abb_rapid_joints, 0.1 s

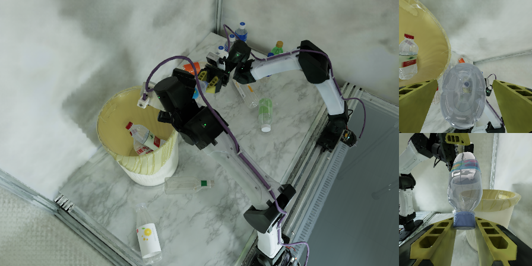R joints 20 127 92 58 -70 24, 465 4 297, 3 99 14, 100 -2 -2, 28. L joints -8 107 130 -53 26 -46, 475 149 415, 68 -57 -46, 0 -62 78, 90. Camera 128 518 1029, 29 -42 -86, -83 -56 -1
T_ROB_R: MoveAbsJ [20.1,126.8,92.0,58.0,-69.8,23.7], vmax, fine, tool0;
T_ROB_R: g_MoveTo 28.4;
T_ROB_L: MoveAbsJ [-8.4,107.0,130.2,-53.2,26.4,-46.4], vmax, fine, tool0;
T_ROB_L: g_MoveTo 90.5;

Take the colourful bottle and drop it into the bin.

T_ROB_R: g_MoveTo 21.9;
T_ROB_L: MoveAbsJ [-8.3,107.2,130.1,-53.0,26.4,-46.4], vmax, fine, tool0;
T_ROB_L: g_MoveTo 77.9;
